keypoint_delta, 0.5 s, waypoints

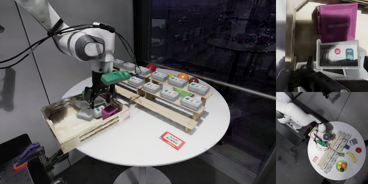R -178 398 590, -14 99 -9, -64 -16 -75, 83. Camera 453, -1 49 87, 100 1 0

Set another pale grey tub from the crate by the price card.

R497524497502500504498498496
